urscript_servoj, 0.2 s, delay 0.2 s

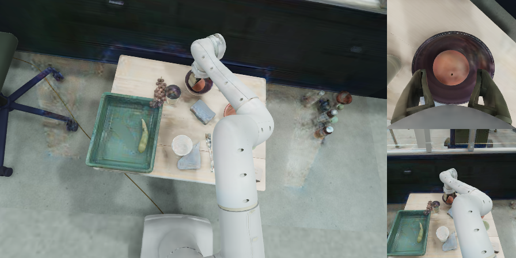R joints 13 71 33 32 -33 83 -181, 781 -32 78, -1 -1 -100, 54 -84 0, 83. Camera 238 90 1054, 29 -10 -95, 6 -99 13
servoj([0.2233, 1.2355, 0.5757, 0.5520, -0.5729, 1.4482, -3.1521])
rq_move(125)

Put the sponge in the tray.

servoj([0.0874, 1.0319, 0.6945, 0.9044, -0.6229, 1.3702, -3.1641])
rq_move(124)
